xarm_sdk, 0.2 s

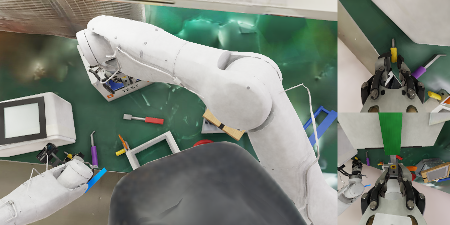R 477 29 289, 3 0 -100, 7 -100 1, 23. L 331 338 16, 37 24 -90, 54 -84 0, 14. Camera 179 -8 1038, 19 -7 -98, -34 -94 0
right.set_servo_cartesian([477.4, 28.7, 288.5, 179.6, -1.8, 3.8])
right.set_gripper_position(161)
left.set_servo_cartesian([331.5, 337.6, 16.4, 179.9, -26.0, 32.7])
left.set_gripper_position(98)

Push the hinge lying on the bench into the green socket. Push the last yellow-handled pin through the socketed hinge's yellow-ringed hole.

right.set_servo_cartesian([485.6, 29.1, 287.5, 179.5, -1.8, 3.7])
right.set_gripper_position(0)
left.set_servo_cartesian([331.2, 337.6, 16.3, 180.0, -25.9, 32.7])
left.set_gripper_position(0)
